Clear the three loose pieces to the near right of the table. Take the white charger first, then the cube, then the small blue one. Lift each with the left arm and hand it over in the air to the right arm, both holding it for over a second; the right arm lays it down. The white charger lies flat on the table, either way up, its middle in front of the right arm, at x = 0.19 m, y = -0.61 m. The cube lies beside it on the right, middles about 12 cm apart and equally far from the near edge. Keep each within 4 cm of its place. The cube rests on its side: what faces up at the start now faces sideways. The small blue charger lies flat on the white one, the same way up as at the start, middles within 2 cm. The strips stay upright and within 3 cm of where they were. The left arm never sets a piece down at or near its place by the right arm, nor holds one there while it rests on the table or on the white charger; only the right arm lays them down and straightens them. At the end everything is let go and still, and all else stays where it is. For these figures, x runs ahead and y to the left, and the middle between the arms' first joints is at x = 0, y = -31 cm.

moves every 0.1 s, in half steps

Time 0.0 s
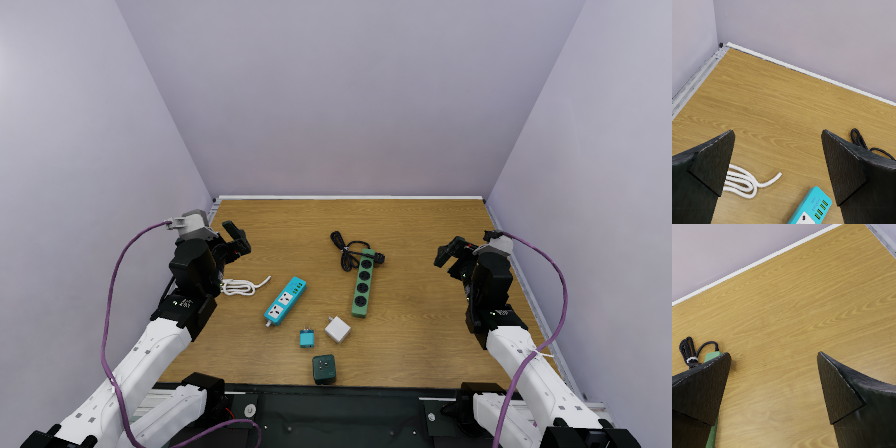C548 R583660366514520597592535480083 L430642368482510598595476520083

R496500498499500506500 L515510492492498497500
R490500497496502515500 L529520485483496492500
R481500496495504525500 L550534475470492487500
R477494496493504533500 L559534470462488482500
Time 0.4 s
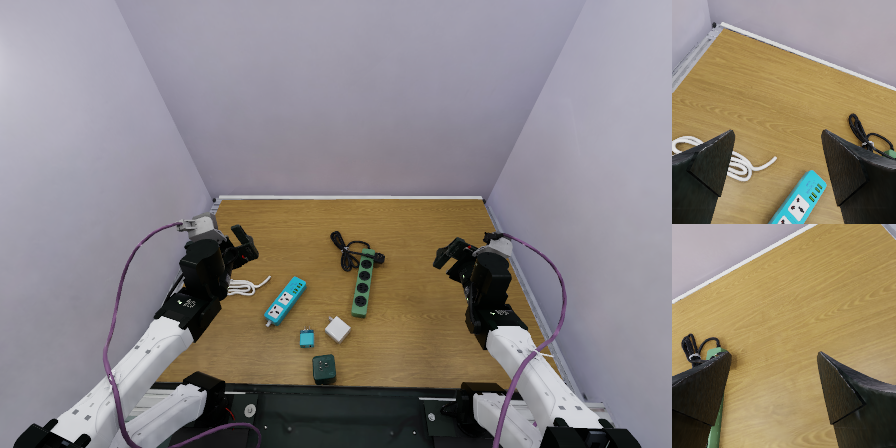C548 R582663365513525596589539478083 L436647366484521597595476521083

R480484500497504528500 L538518476472484485500
R482474502497506532500 L533524472468480485500
R476468503498506536500 L532534464464476484500
R478468502499506530500 L529524471470480487500
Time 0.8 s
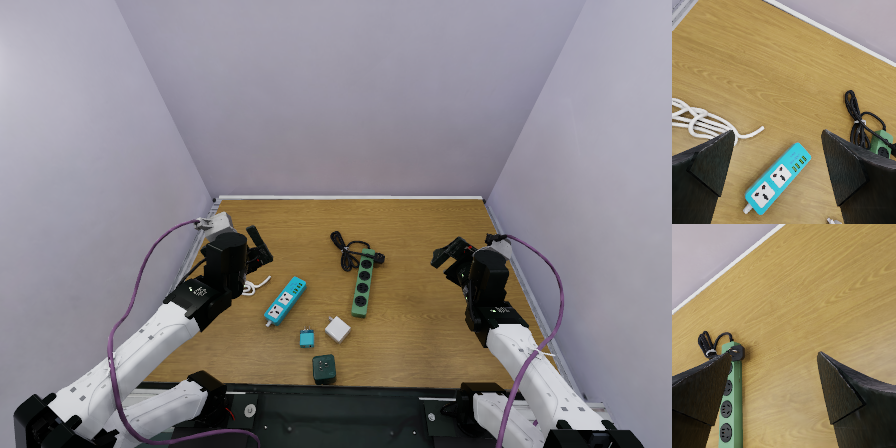C548 R579664364511531594582551473083 L445652362483538591592474528083

R476472501499506532500 L539528468468480485500
R474476499498506536500 L534534462464478486500
R480474500499506530500 L529524471471480489500
R478468502500506534500 L539528466468480487500
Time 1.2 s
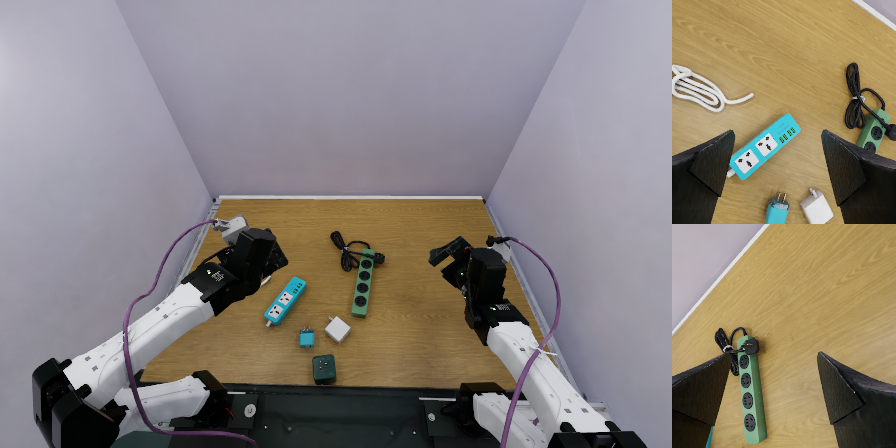C548 R576664363509537593573561469083 L453657358482554582589474537083

R474468503498506536500 L538532462464478486500
R476468503499504530500 L531520469473480489500
R472470503498504534500 L539526466468482487500
R472476501496504537500 L544532459464482486500
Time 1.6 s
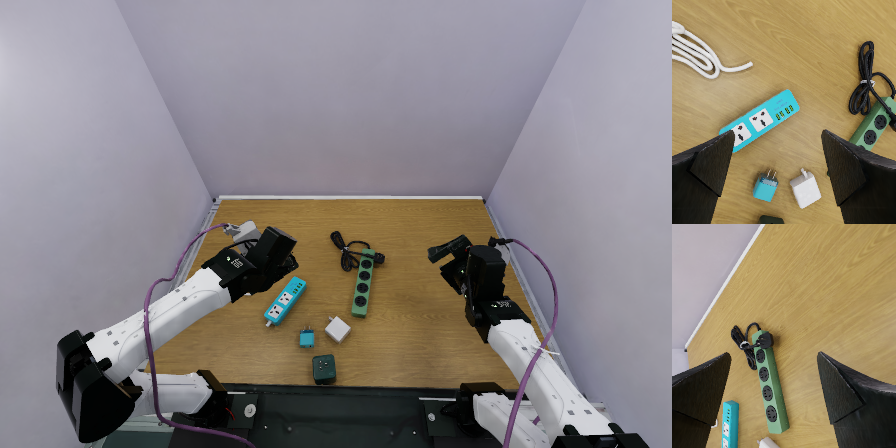C548 R573663362506541591563570465083 L460663354480567571584475548083

R476476503497504530500 L541524465470486487500
R474476503498504534500 L550530462466488486500
R472476501496504537500 L552536456462486484500
R476474503497504530500 L545526465468488485500
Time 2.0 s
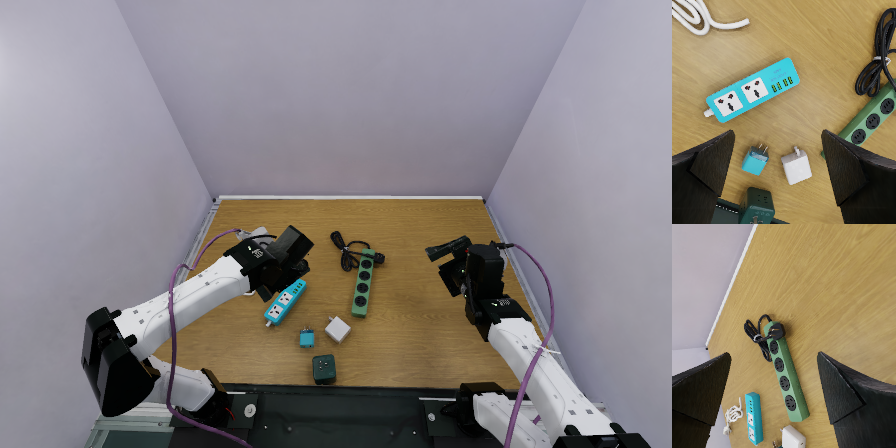C548 R570664361502545589550577460083 L468668350481579558580478556083

R472472503497504532500 L552532462466488486500
R470472503498504534500 L554538458462488484500
R474474503499504532500 L548530463468490485500
R474474503498504534500 L554536462464488486500
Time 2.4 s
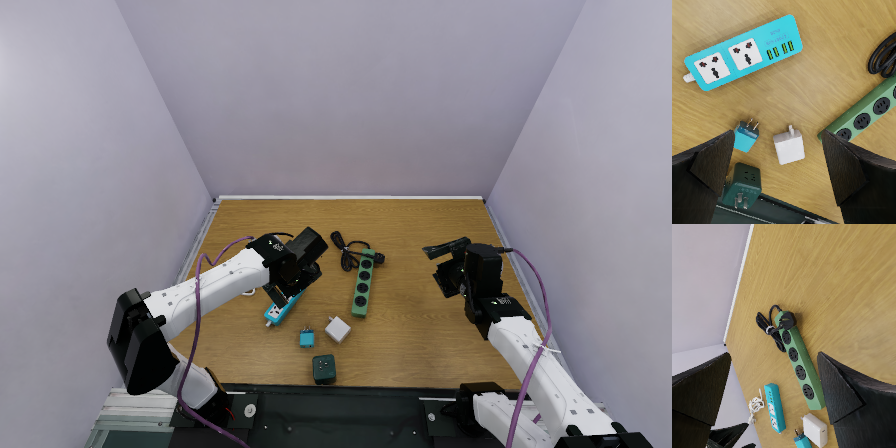C548 R567663361497548588538582457083 L475675345485589543576482562083

R474474503496504535500 L556540458462488486500
R474474503497504530500 L552532464466490488500
R472472503497504532500 L556540462464490486500
R472472503498504534500 L558542458462490484500
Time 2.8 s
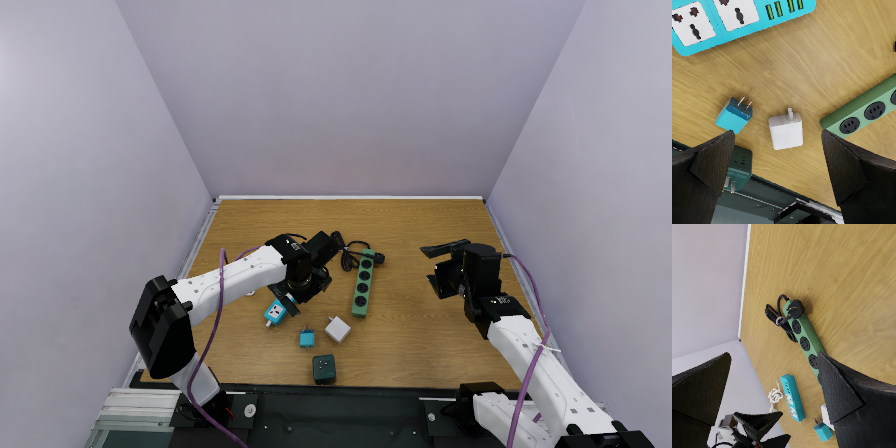C548 R564664360492550586525585453083 L483682341489596527572488568083

R474472505497504532500 L554536462466490486500
R476472505497504530500 L554536464468490487500
R478472504499502526500 L551530468472492487500
R480472504501502524500 L550526475474492487500
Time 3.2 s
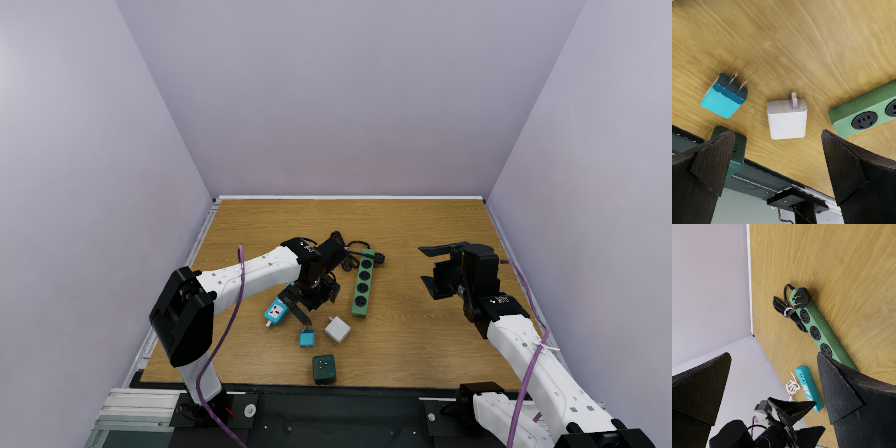C548 R562663360488552584512585449083 L489690336494599512569496573083

R483472506500502520500 L546522479479494488500
R487474505502502516500 L535510486485494492500
R487474505501500514500 L531506487487496493500
R488474505503500512500 L527502489489496493500
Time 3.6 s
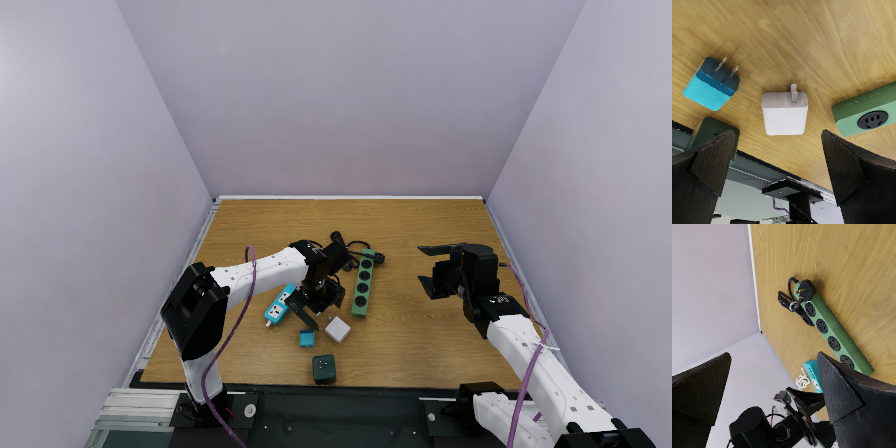C548 R560663360485552584505585448083 L494693334498600504567499575083

R488476505503500510500 L525504489489496495500
R490476505503500510500 L523508489489498495500
R490478505503500508500 L523506489490498497500
R490478505503500510500 L521506490492498497500
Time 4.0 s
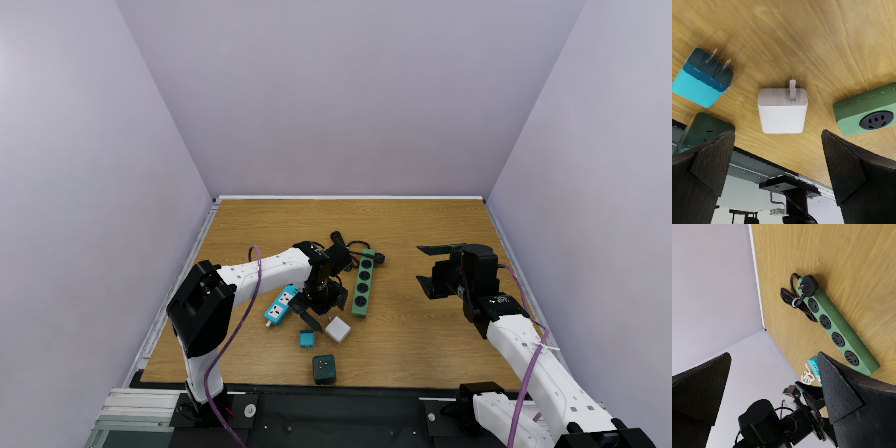C548 R559663359484552584502585447083 L496695333500600499566500575083

R490478505503500508500 L521504490492498497500
R492478505503500506500 L515500492494498497500
R494480505 L511498493
R495480507 L508496495
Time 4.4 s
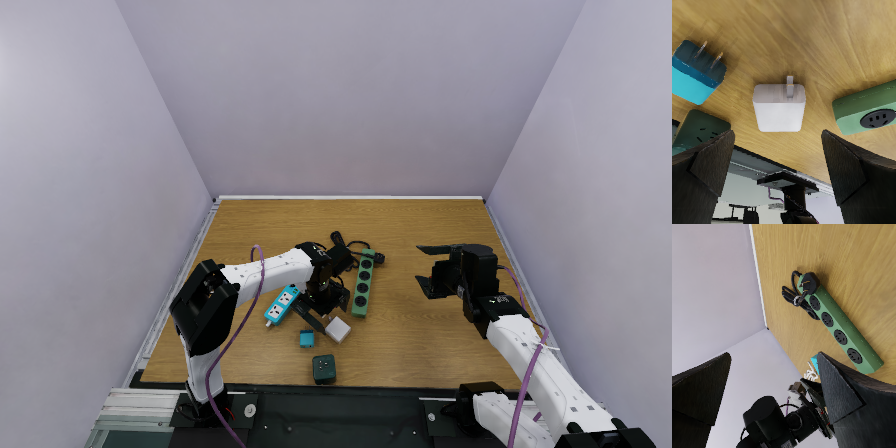C548 R559662359483552583500585447083 L498696333502600498565500576083

R495480507 L504496496
R495480507 L504498496
R496482504 L504498496
R500490502 L502496496
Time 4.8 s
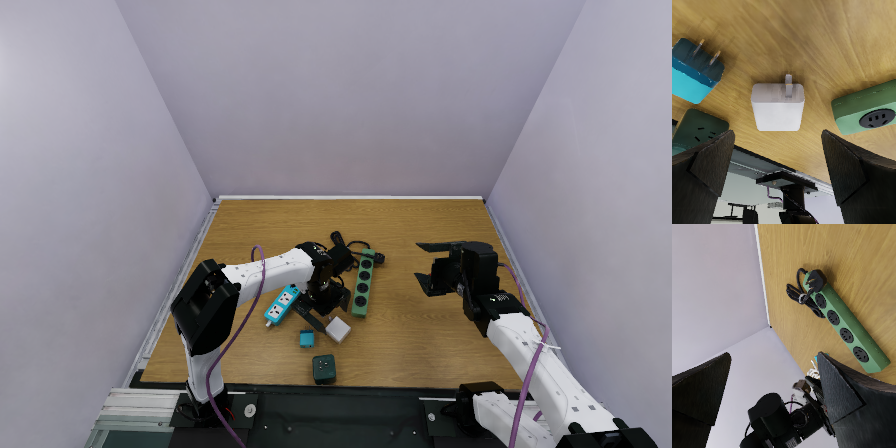C548 R558660360482551584499585448083 L498696333503600497565500576083

L502496496
L500496496
L497498494
L495500494
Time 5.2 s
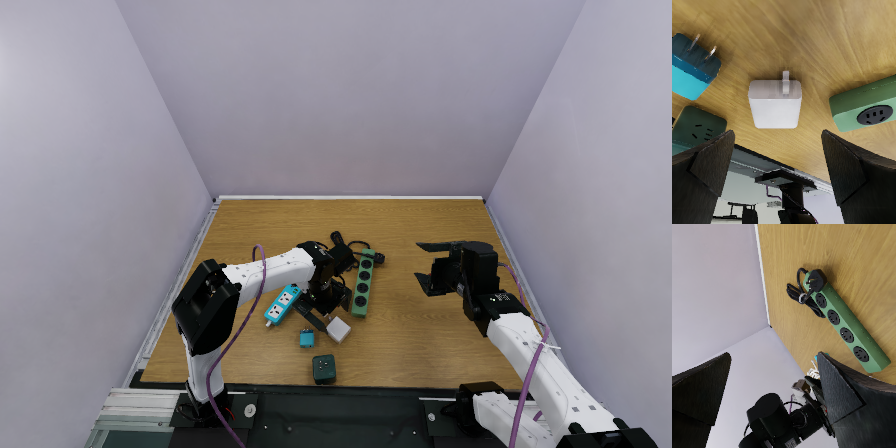C548 R558660360482551584499585448083 L499696333503600497565500576083

L496500496
hold
hold
hold
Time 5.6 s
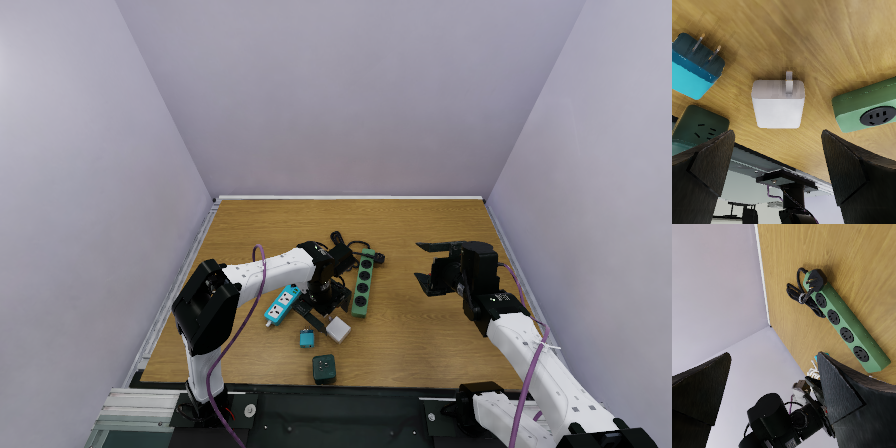C548 R558660360482551584499585448083 L499696332502600496565501576083

hold
L498518502
L498532502
L496536502
L494544501
L492542501
L494540503
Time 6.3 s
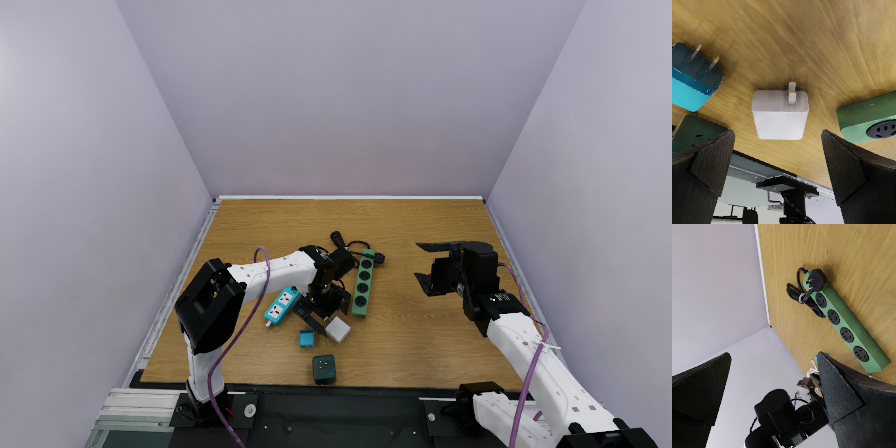C548 R558660360482551584499585448083 L498700332502600496565502576083

L494536503
L494530505
L494528503
L492530503
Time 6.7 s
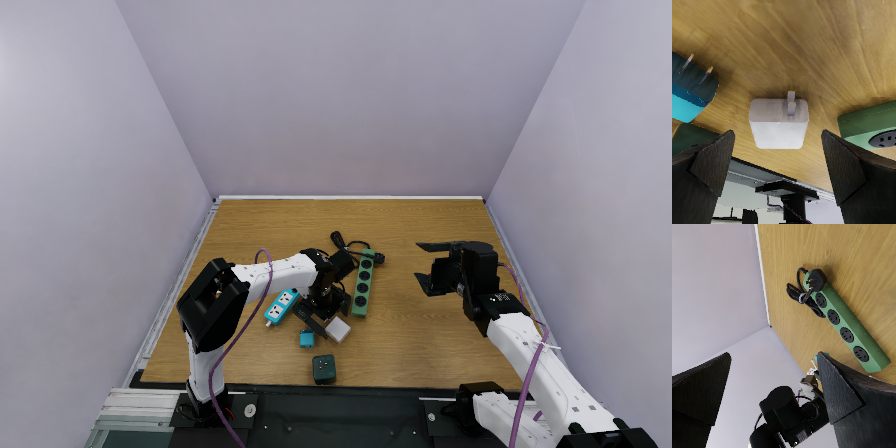C548 R558660360482551584499585448083 L498703332502600496565502576083

L492532501
L492530501
L492524501
L494518501
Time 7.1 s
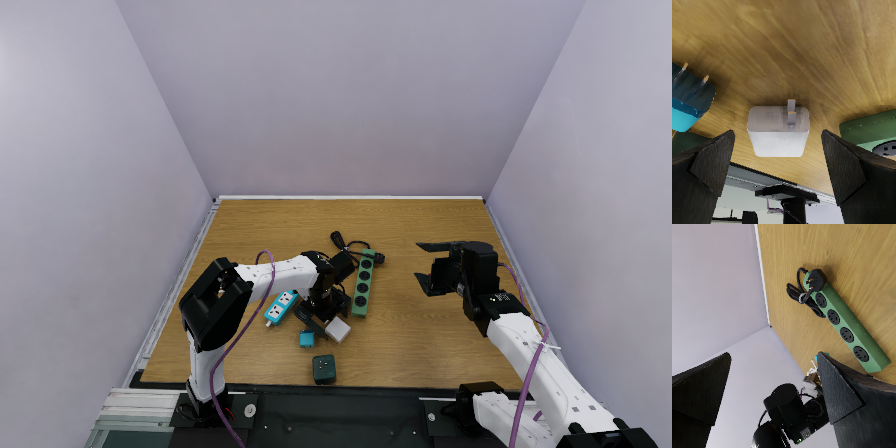C548 R558660360482551584499585448083 L499705332502600496565501576083

L492516499
L492514499
L490514499
L492512499
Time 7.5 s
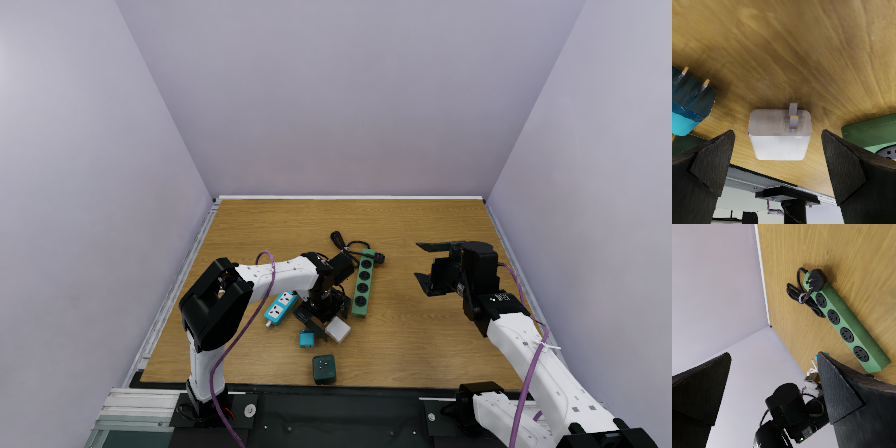C548 R558660360482551584499585448083 L498706332502600496565502576083

L494508501
L496504502
L498502502
L498500502
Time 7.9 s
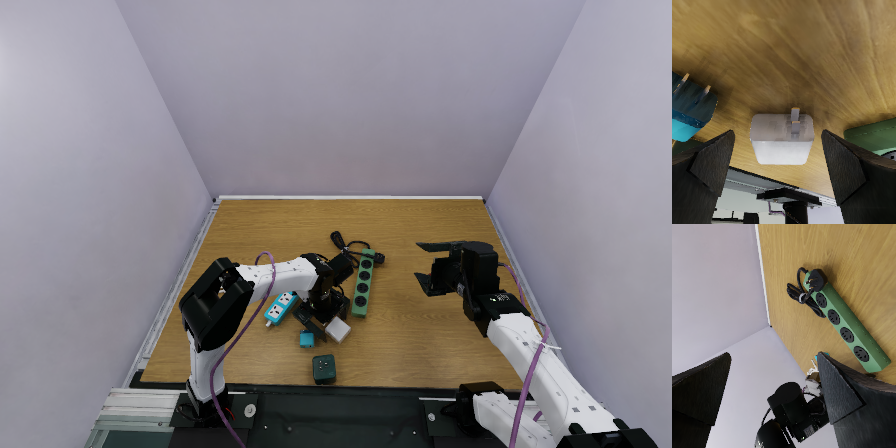C548 R558660360482551584499585448083 L498707332502600496565502576083

hold
hold
hold
L500500500500502502460
L500500500500502502460
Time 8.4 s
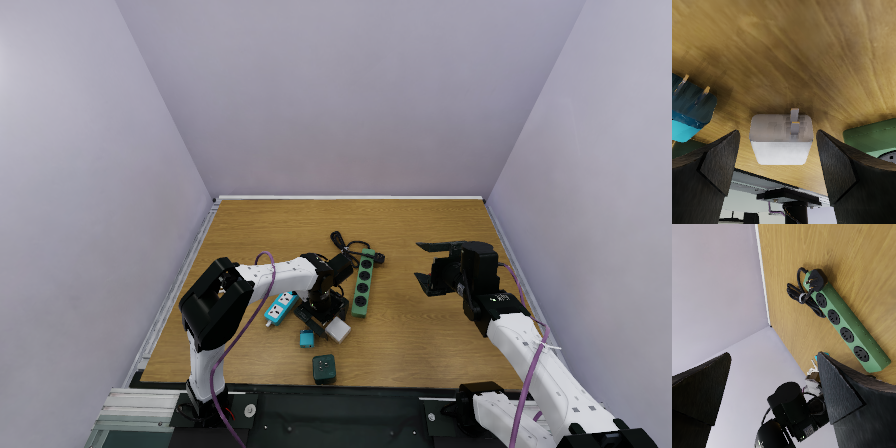C548 R558660360482551584499585448083 L498707332502600496566501576063

L500500500500502502468
L500498500500500500488
L500498500500500500488
L500498500500500500488
R492500501 L500472502506498497490
R484502502 L500446502510496495490
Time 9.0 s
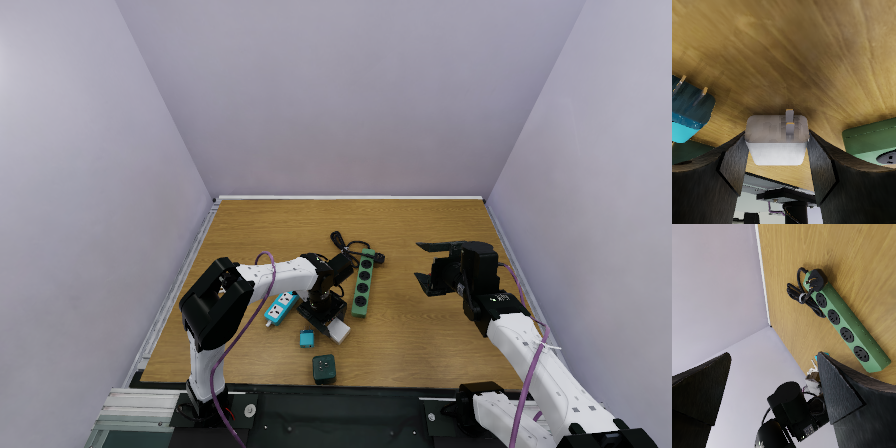C548 R558660360482551584499585448083 L498707332502600496566501575053

R478502504 L503418512519490490490
R475502507 L508390521529484485490
R483502510 L513386527532482482490
R479502512502506500500 L519390542536478478490
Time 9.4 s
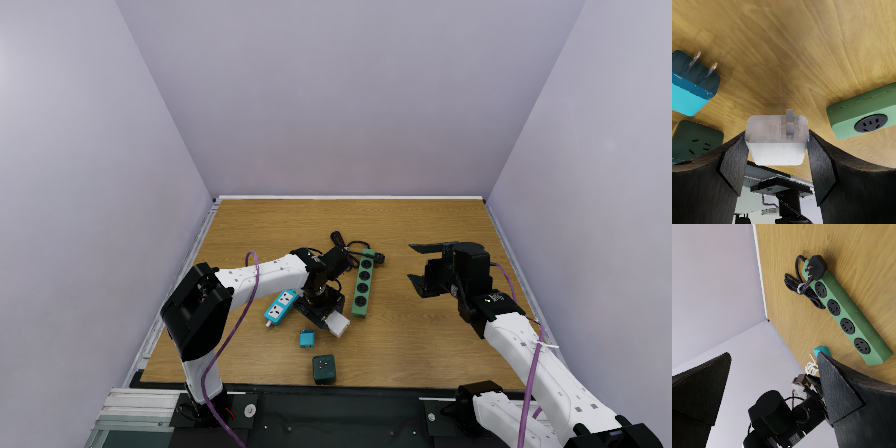C548 R553660359479552583500585447083 L497697334506600506562492578053

R474500517502506500500 L524400552540476478490
R462498518502506500500 L529410563546474475490
R458498523504508500500 L536408577551472470490
R456492525506510499500 L543412586555470466490
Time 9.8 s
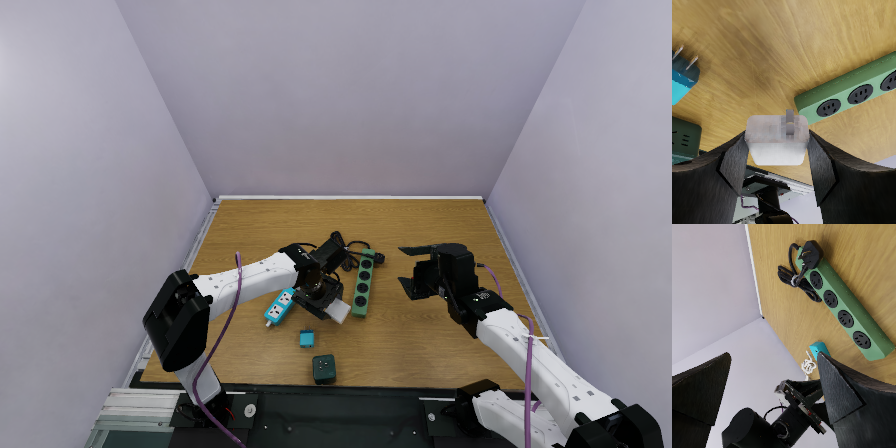C548 R546663359478554581502584445083 L499688341511597522553476581053

R457484529508510499500 L544420588556470464490
R457480531508512501500 L542428588556470464490
R457480531508512501500 L541428586557470466490
R459482529508512501500 L544420592558470464490
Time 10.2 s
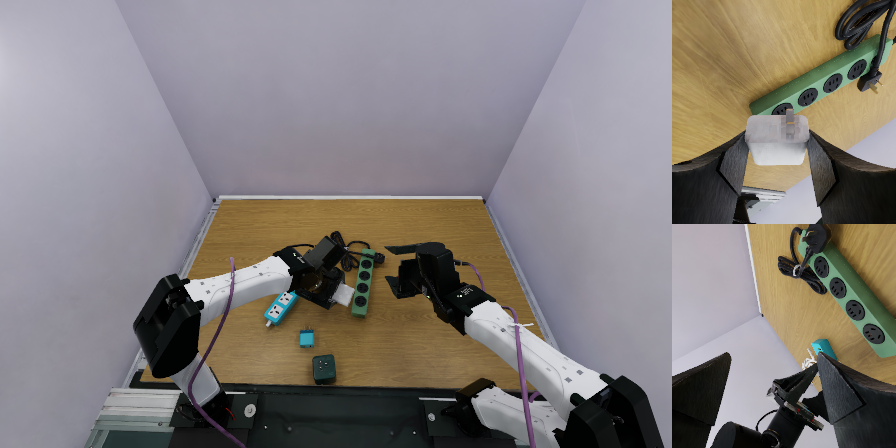C548 R537663360478554581502584445083 L502685351516590542540456580053

R463484526508510501500 L546412594560470461490
R467484528508510501500 L544408594562470459490
R471484525508510501500 L542406590560470459490
R478484524508510501500 L538410572552476464490
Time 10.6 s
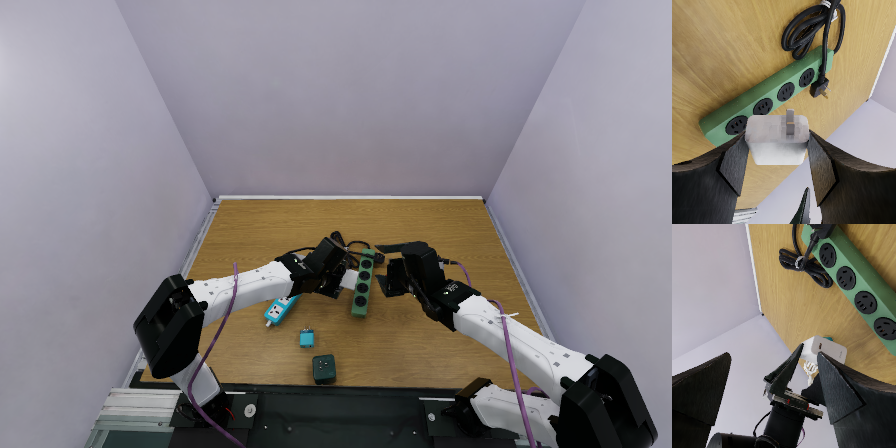C548 R531663361479553582502584446083 L506681361518578560527437573053

R482484522508510501500 L535410567547478465490
R486484522506508501500 L530418557543480469490
R486486520506508499500 L528426551539482472490
R488486519506506499500 L525436546533484474490
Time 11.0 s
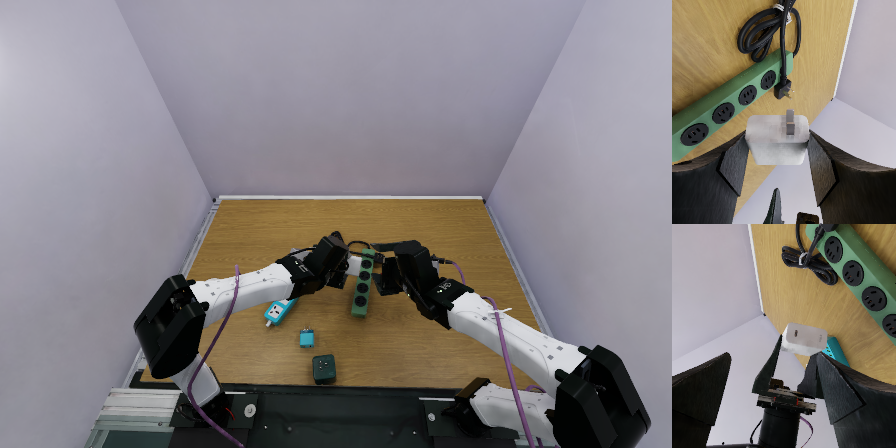C548 R529663362479553582501584446083 L508676368519567572517425564053

R492488517506506499500 L522446536528488477490
R494490517506506499500 L522452532526488479490
R492490517506506499500 L519454528524490479490
R488488515506506501500 L519454528524488479490
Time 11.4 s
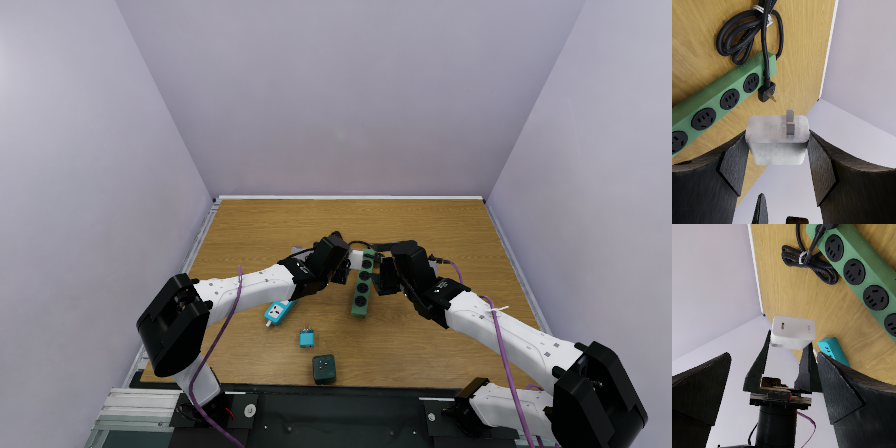C548 R527663362480553582502584446083 L509674371519561577512421560053

R488488517506506501500 L519452528524488479490
R490488517506506501500 L519452528524490479490
R494488517506506499500 L516456522520492482490
R496488517506506499500 L516456516518494484490
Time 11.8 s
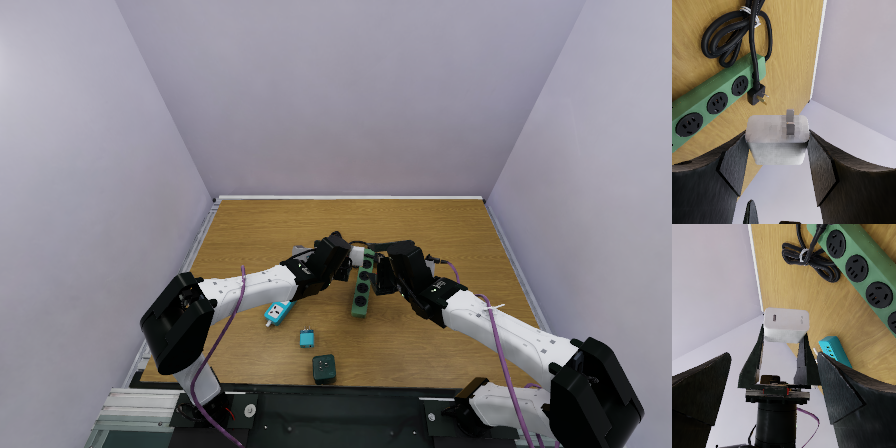C548 R526663362480553583501584446083 L510673373519558580509418557053

R498488514506506499500 L513458513516494484490
R500488514506506499500 L513460511514494484490
R500490514504506500500 L513462509514494484490
R499490512504504502500 L513464509513494487490
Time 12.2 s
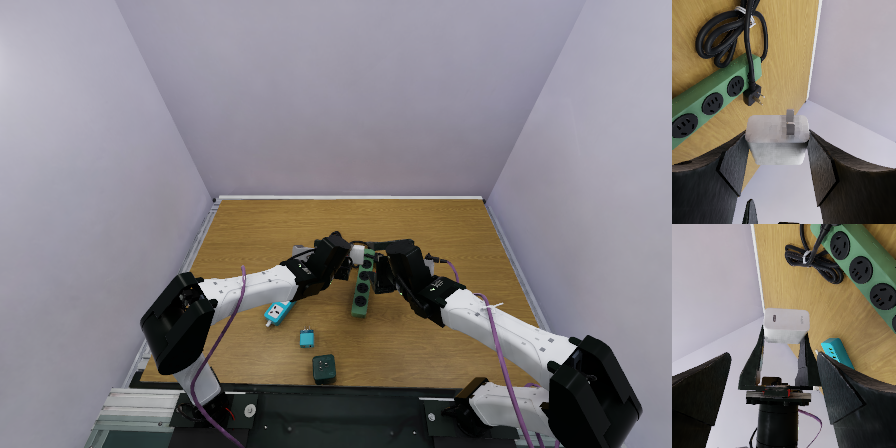C548 R526662364481552583501585447083 L510672374519556581508417555053

R499492508 L511466507513496487490
R500496504 L509470507509498489490
L505476506507498491490
L502482504504500496490
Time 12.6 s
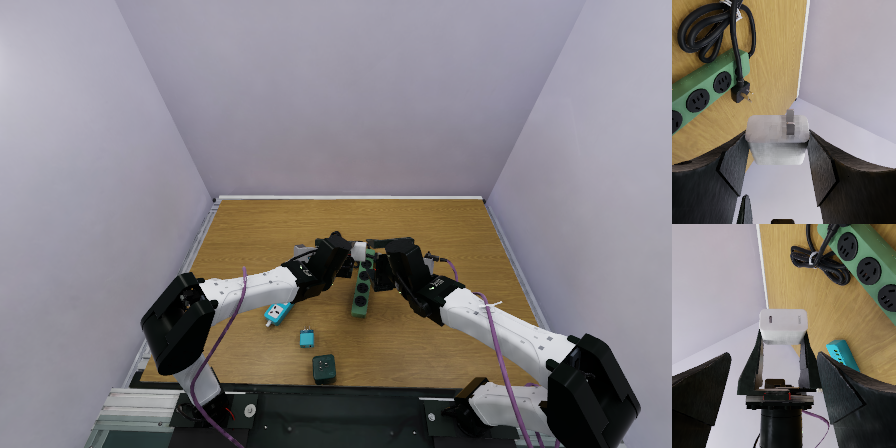C548 R526661364482550584500586449083 L512670375520552583503415552053

L500488502
L500492500
L500492498
L500492498
L500492498
L500492498
L500492498
L500492498
L500494498
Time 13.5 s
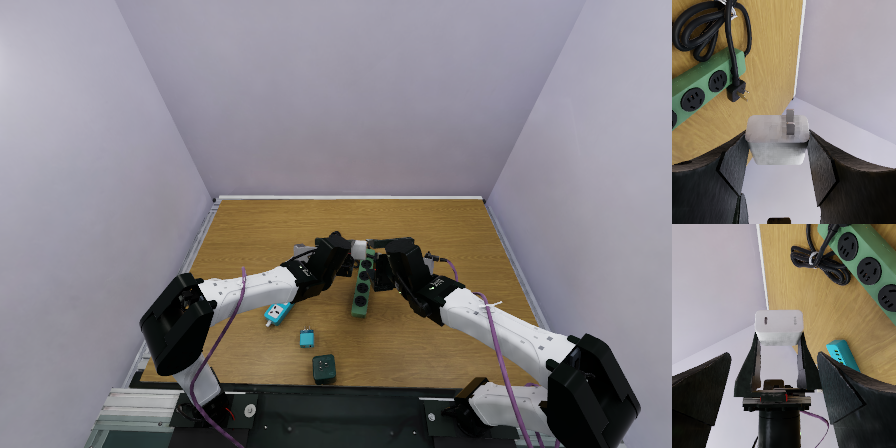C548 R526661364482550584500586449083 L512668375520551584502414551053

hold
hold
hold
hold
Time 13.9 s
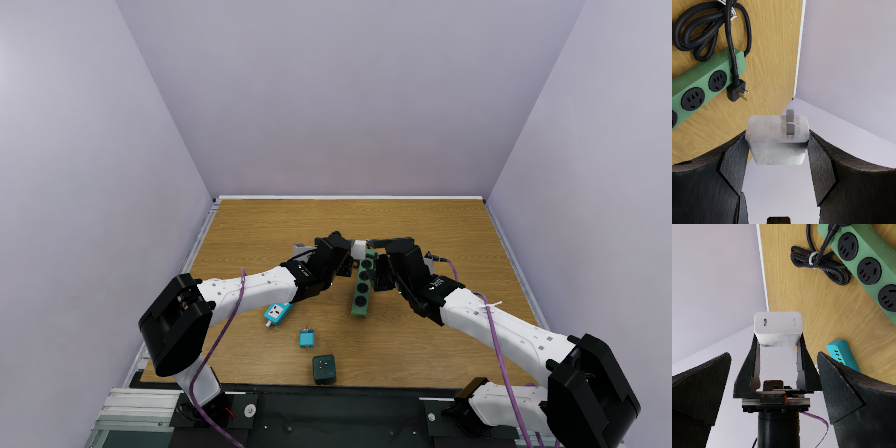C548 R526661364482550584500586449083 L511668374520551584503414552053

hold
hold
R496512515
R493520527500500498500
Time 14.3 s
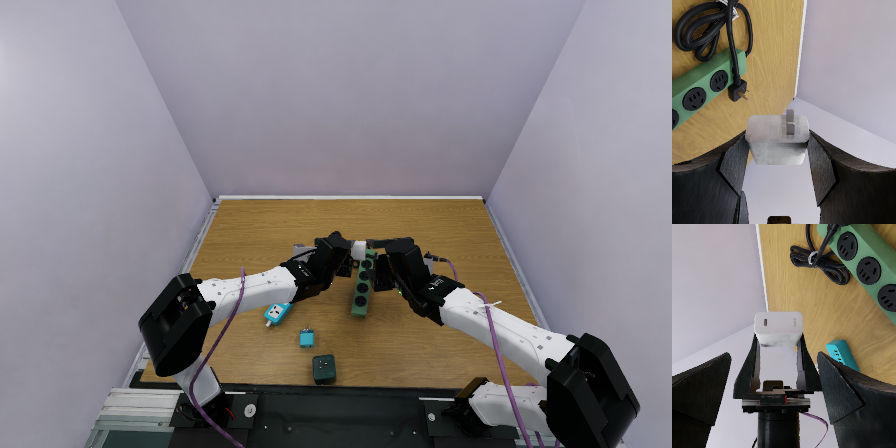C548 R525662365482551584500585448083 L511669374520551583503415552053

R491520529
R491512533
R493496533508500501500
R493488533510500503500
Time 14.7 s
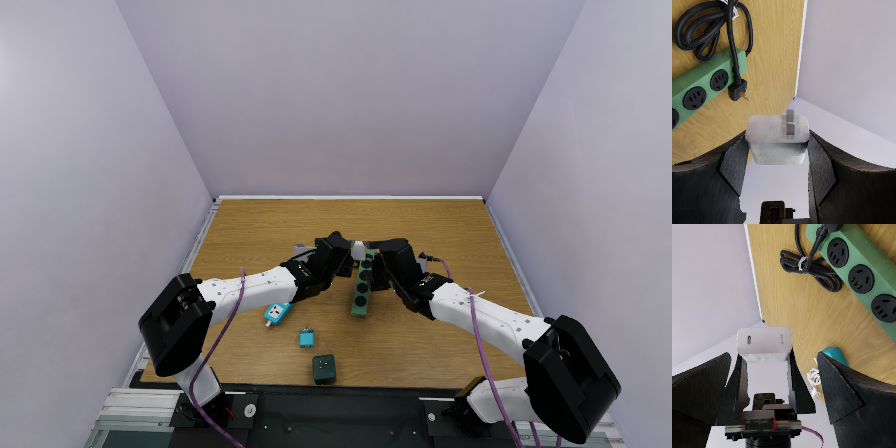C548 R524668368482553583501584446083 L512669374520552583503415552053

R493490531508498501500
R497488525508498501500
R497486525508498499500
R496488523508498499500
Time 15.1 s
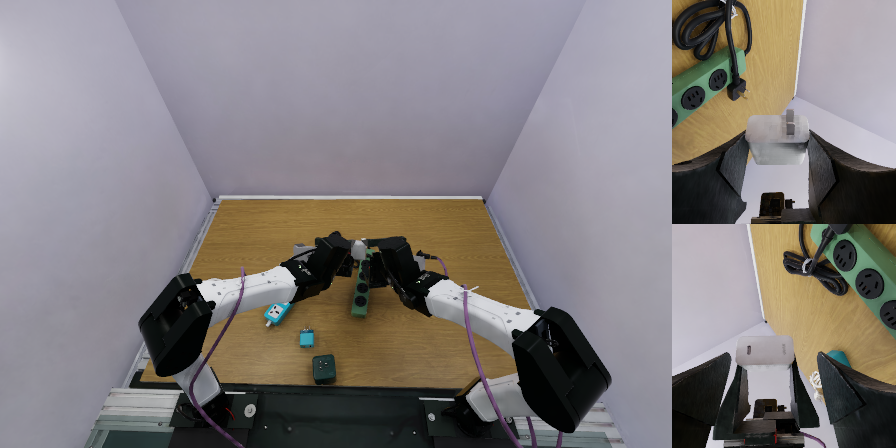C548 R523668371482552583500585447083 L512668374520551583503415552053

R494492523506498499500
R496492521
R498490516
R501486512
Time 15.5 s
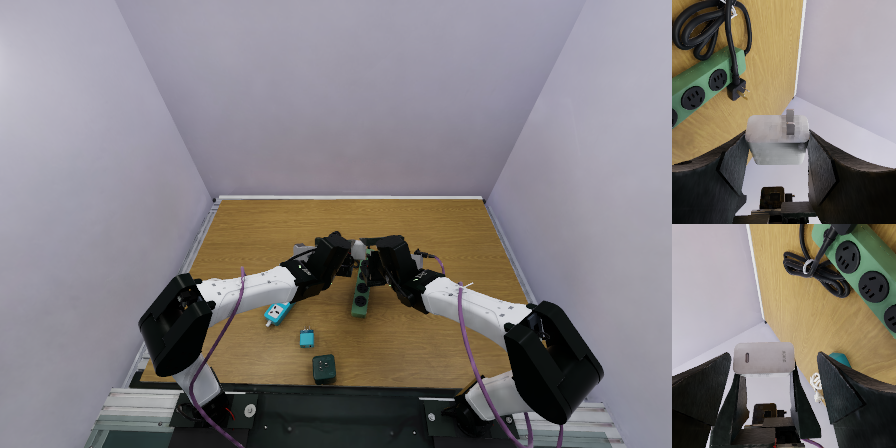C548 R522669373482552583500585447083 L512668374520551583503415552053

R501484510506500499500
R503486510
R503486510
R503488510
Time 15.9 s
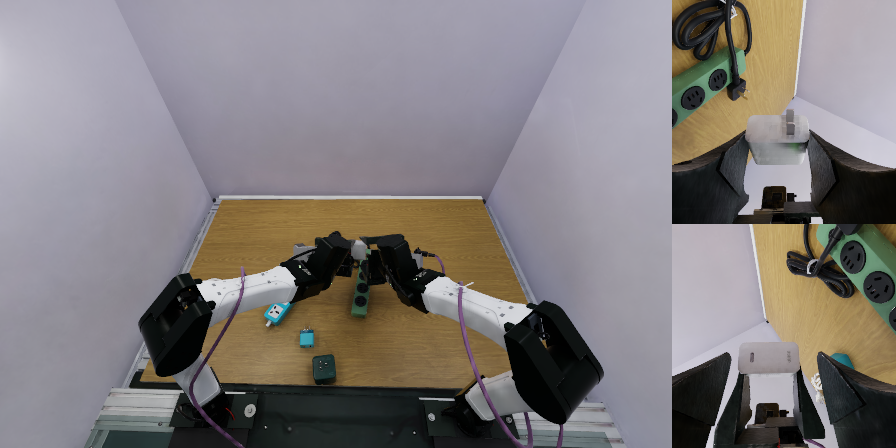C548 R522668373481551584500586448083 L512668374520551583503415552053

R503492506
R500496502
hold
hold
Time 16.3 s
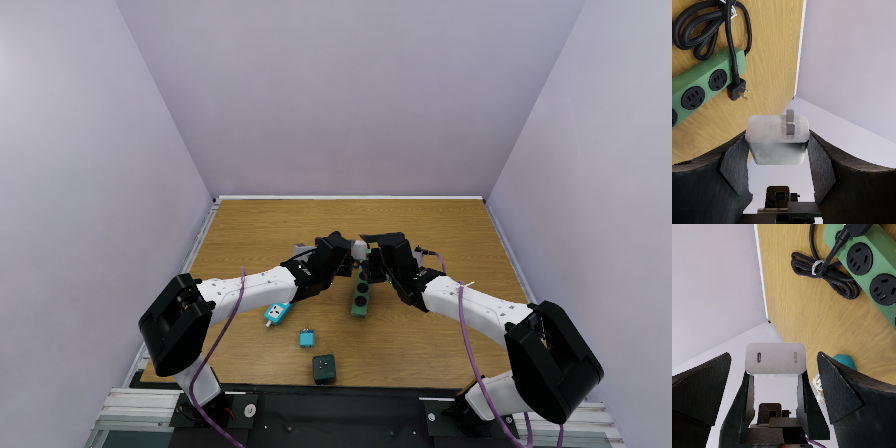C548 R522667374481550585500586449083 L512668374520551583503415552053

hold
R500502500500500498460
R500502500500500498460
R500502500500500500467
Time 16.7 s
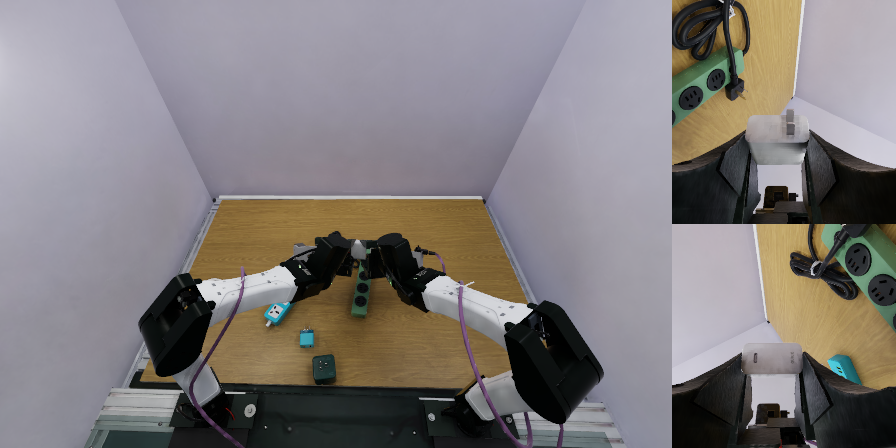C548 R522668374481550584501586449053 L512668375520551584502414552053

R500500500500500500487 L500504500
R500500500500500500487 L500504500
R500500500500500500487 L500504500
L500504500
L500504500
L500504500
L500504500
L500504500
L500504500
hold
L500504498
hold
L500504498
L500504500
hold
hold
hold
L500504498
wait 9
L500504500500500500531
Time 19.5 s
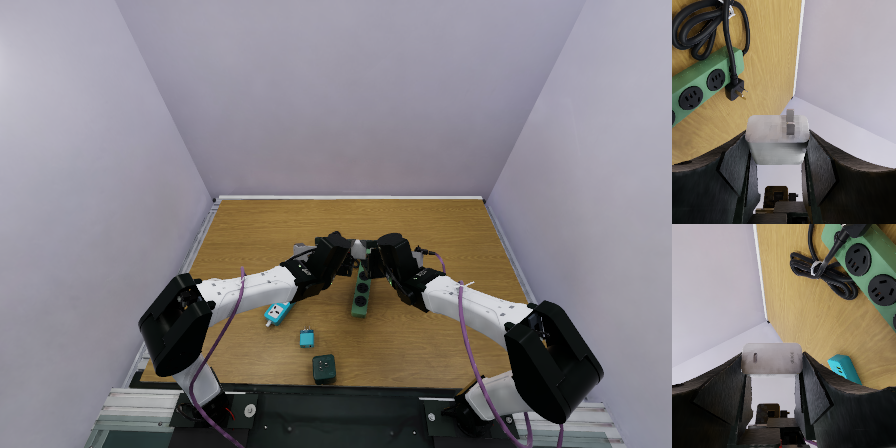C548 R522668374481550584501586449053 L512668375521551584502414552055

L500504500500500500531
L500502500500498500526
hold
R500494500 L496502502
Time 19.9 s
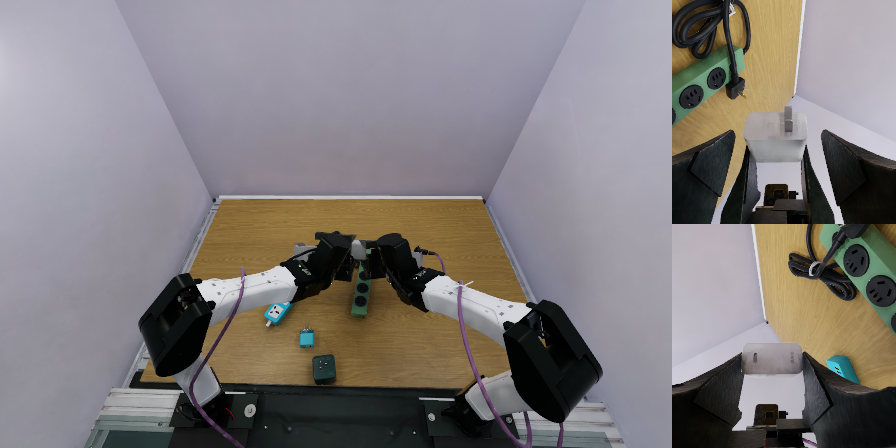C548 R522668374482551584502586449053 L512668374521551583503414552082

R500496500 L496502502
R500496500 L496502502
R519492490496496498490 L482492482496504504500
R536488482490490497490 L468484463493510509500
R557490466481480494490 L455482436488522517500
R567488453475472493490 L447476415482532524500
R562496439469464491490 L454486406479540528500
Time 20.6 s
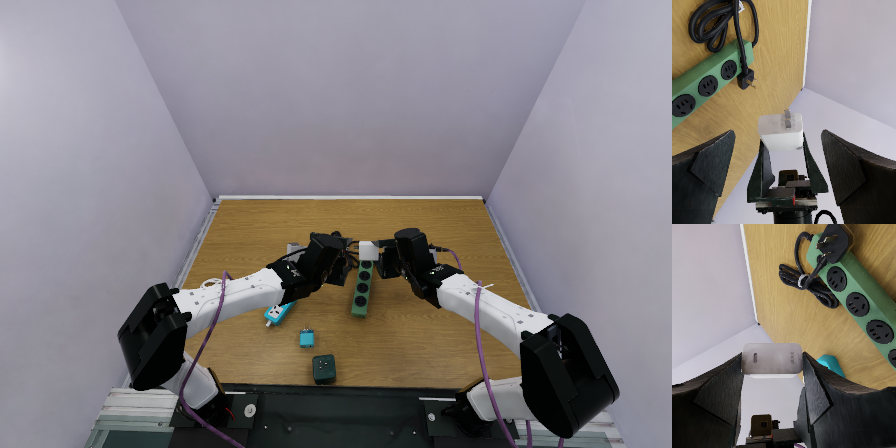C548 R533667372480558579506582442054 L508663367526555580511416554082

R553508432465458490490 L460508406474544535500
R546524427461454488490 L464534407470546539500
R544532421457452489490 L468544407468546542500
R544532419457452489490 L470536409470546539500
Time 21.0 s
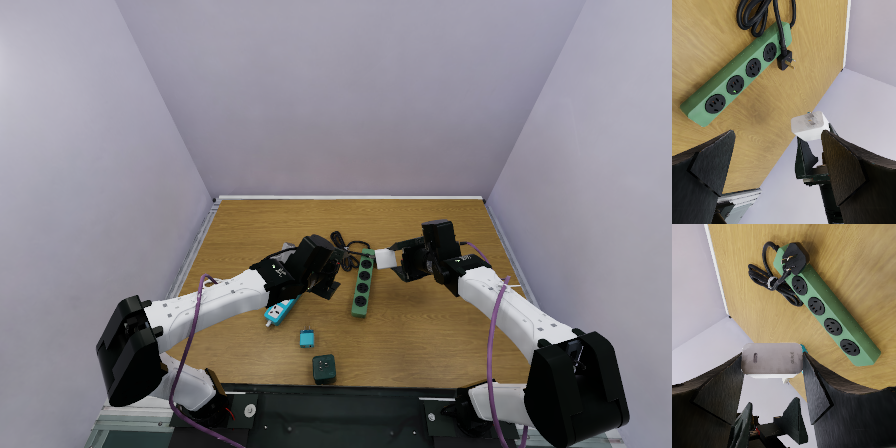C548 R544669366474571566520571432054 L504667355529568567535427559082

R541530417457450491490 L474520410472546535500
R539534417457450491490 L478508412473548531500
R541542415453450491490 L480504412475548529500
R541544413451452491490 L480506410475548531500
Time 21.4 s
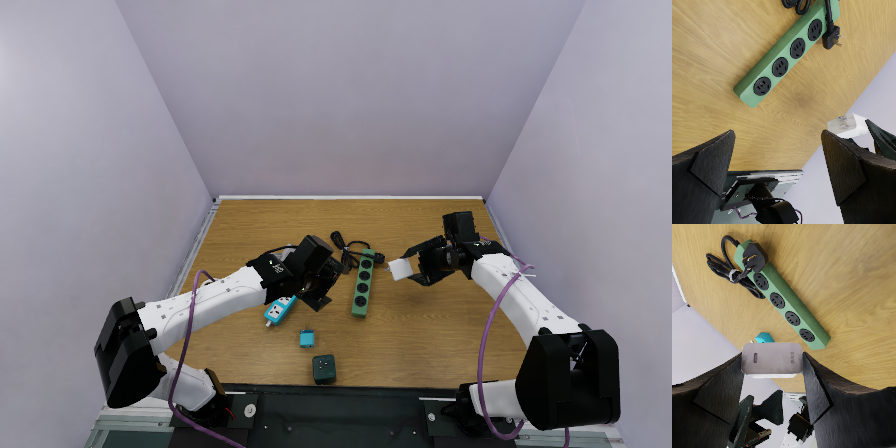C548 R553671360469582548537557426053 L501671346529580552557442558082

R543540411451452493490 L478508408473548531500
R543538411453454493490 L480510406473548531500
R543536409451454495490 L480516406471548531500
R544538407451454495490 L478528404470548535500
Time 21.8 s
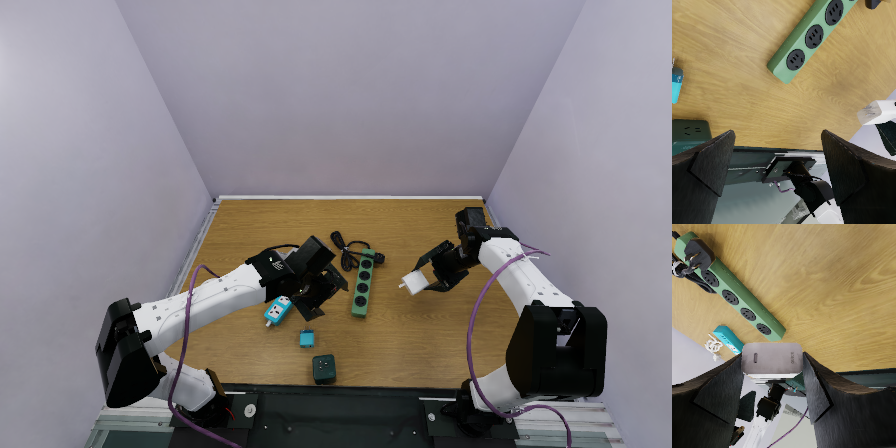C548 R562677353469591527553540426053 L499672335527588538575455550082

R544538407451456497490 L476536404470548535500
R546542407451456497490 L476538404470548535500
R548542406449458495490 L474538406470548535500
R550548408449458493490 L474538408470546535500
